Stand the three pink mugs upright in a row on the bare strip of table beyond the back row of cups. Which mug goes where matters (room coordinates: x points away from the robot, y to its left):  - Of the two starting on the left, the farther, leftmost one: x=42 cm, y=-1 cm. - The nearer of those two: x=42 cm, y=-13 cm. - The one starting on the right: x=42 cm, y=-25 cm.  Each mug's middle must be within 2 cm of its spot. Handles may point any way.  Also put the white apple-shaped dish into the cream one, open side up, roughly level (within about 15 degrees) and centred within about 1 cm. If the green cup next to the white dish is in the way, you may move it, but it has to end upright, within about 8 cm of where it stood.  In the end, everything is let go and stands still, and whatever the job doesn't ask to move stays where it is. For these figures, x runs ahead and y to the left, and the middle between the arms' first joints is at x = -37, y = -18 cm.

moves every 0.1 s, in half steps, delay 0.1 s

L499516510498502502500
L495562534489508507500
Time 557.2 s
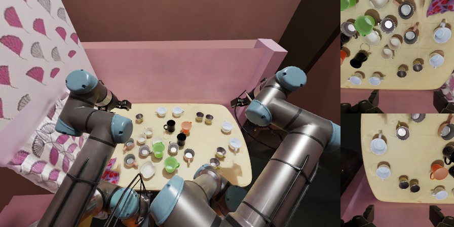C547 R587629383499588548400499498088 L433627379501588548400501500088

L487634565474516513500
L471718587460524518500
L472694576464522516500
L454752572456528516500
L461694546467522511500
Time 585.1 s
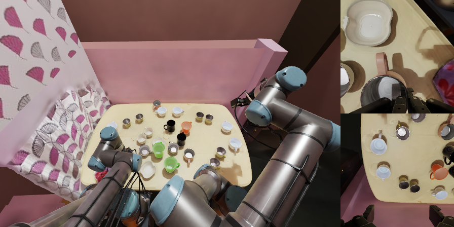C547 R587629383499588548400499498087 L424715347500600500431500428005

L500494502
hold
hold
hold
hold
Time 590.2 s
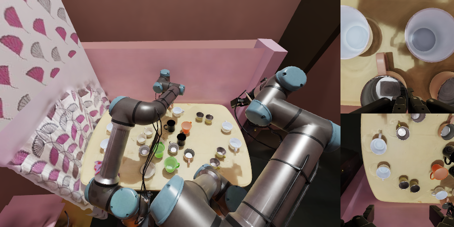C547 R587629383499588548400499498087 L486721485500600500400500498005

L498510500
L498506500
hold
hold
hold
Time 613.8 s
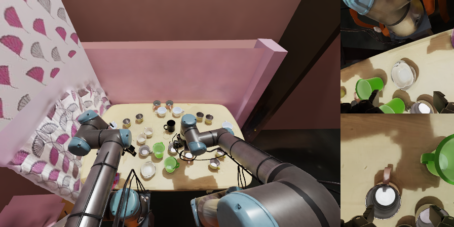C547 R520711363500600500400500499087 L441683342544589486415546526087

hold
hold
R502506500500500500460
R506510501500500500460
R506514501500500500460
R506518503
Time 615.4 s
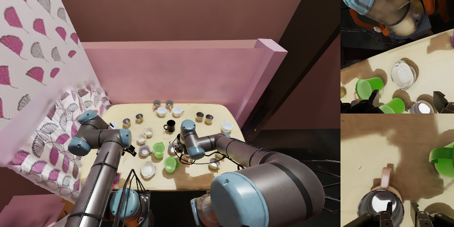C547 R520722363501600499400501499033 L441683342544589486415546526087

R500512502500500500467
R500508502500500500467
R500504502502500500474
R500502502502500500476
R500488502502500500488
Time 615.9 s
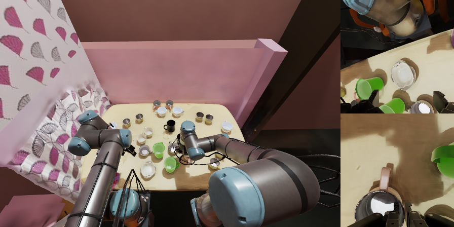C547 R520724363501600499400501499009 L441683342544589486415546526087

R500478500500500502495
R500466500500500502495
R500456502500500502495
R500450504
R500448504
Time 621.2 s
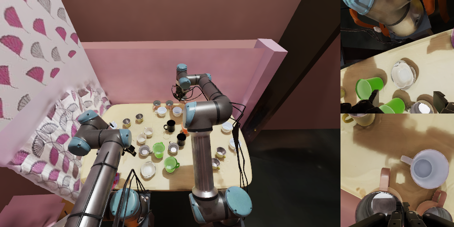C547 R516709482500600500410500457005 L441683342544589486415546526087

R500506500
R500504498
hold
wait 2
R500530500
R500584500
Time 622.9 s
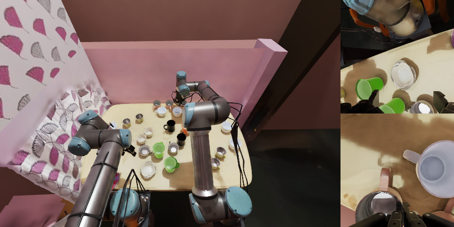C547 R517724482500600500410500457005 L441683342544589486415546526087

R500498502500500500521
R500496502500500500521
R500490502500500500513
R500484500500500500510
R500474500
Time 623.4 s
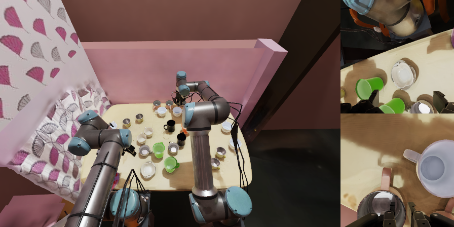C547 R517724482500600500410500457023 L441683342544589486415546526087

R500464500
R500452500
R500444502
R500444502
R500446502500500500540
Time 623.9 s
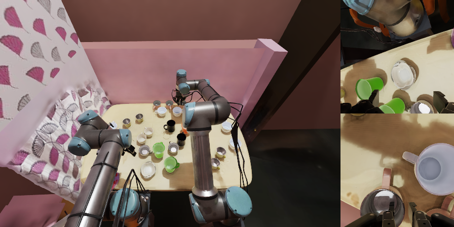C547 R517720482500600499410500457026 L441683342544589486415546526087

R500448500500500500540
R500458500500500500540
R500468500502500500540
R500478500502500500540
R500484502502500500535
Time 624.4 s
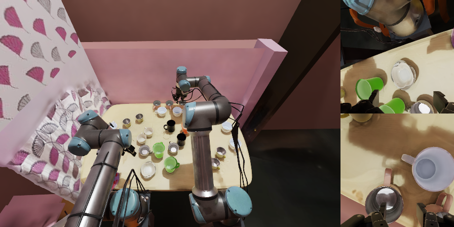C547 R517714482500600499410500457059 L441683342544589486415546526087

R500488502500500500522
R500492500500500500522
R500492500500500500513
R500494500
R500496500
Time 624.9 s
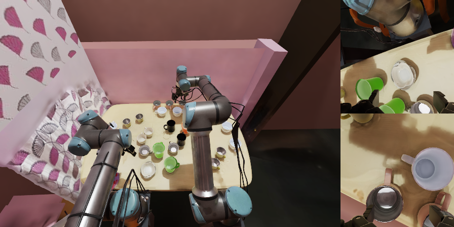C547 R517713482500600499410500457087 L441683342544589486415546526087

hold
hold
hold
R505464488
R521382456
R535306419
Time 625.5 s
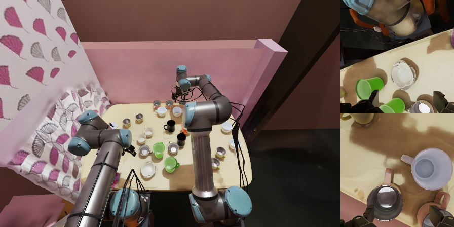C547 R517711482500600500410500457087 L441683342544589486415546526087

R540290406
R532332421
R522390444
R513442467
R506474483
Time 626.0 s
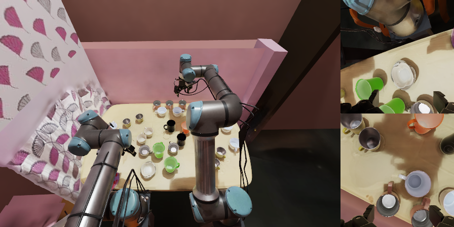C547 R521685471500600500410500457087 L441683342544589486415546526087

R503492492
R500504500
R500510504
R497514506
R497512508
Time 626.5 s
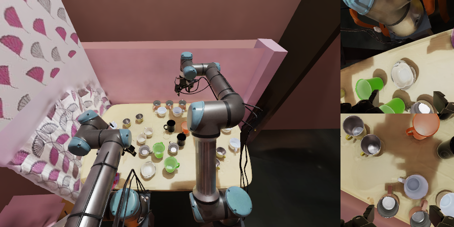C547 R522682469500600500410500457087 L441683342544589486415546526087

R497512508
R497510506
R498504504
hold
hold
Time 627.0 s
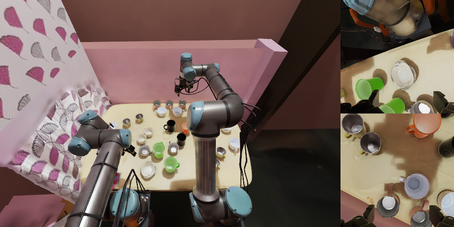C547 R522684470500600499410500457087 L441683342544589486415546526087

R500496498
R500496498
R502496498
R502496498
R502496498
R502496498
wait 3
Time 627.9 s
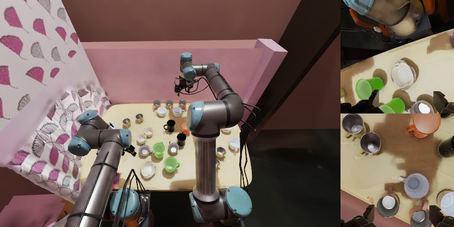C547 R522683470500600500410500457087 L441683342544589486415546526087

hold
hold
hold
hold
hold
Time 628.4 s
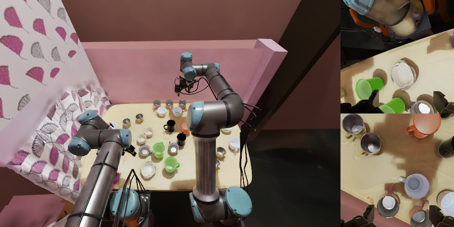C547 R522683470500600500410500457087 L441683342544589486415546526087

done
